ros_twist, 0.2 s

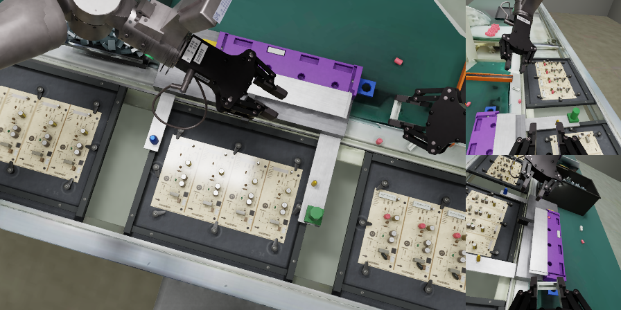R 411 -105 141, 15 87 -47, 93 4 38, 26. L 369 68 161, -17 -93 -32, -98 13 13, 26. Camera 141 45 854, 20 8 -98, 27 -96 -2

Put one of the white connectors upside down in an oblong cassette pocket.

right_twist: {linear: {x: -0.052, y: 0.061, z: 0.080}, angular: {x: 0.64, y: -0.28, z: -0.05}}
right_gripper: {position: 0.019}
left_twist: {linear: {x: -0.010, y: -0.023, z: 0.046}, angular: {x: -0.25, y: 0.49, z: 0.34}}
left_gripper: {position: 0.026}
